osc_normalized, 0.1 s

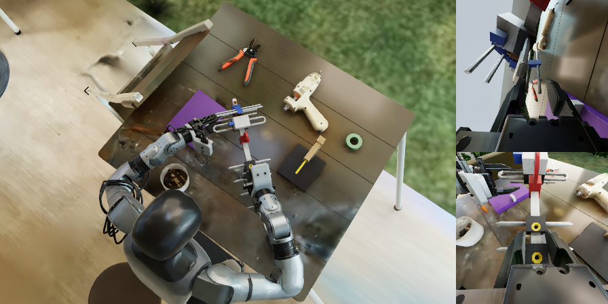R 316 -21 105, 47 70 -55, 78 -61 -11, 30. L 385 156 95, 91 -37 -19, -27 -17 -95, 35. Camera 51 -151 1237, 23 19 -96, 61 -79 -1

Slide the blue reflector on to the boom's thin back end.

[0.000, 0.000, 0.000, 0.000, 0.000, 0.000, 1.00, 0.000, 0.002, -0.003, 0.001, 0.006, -0.002, 0.15]
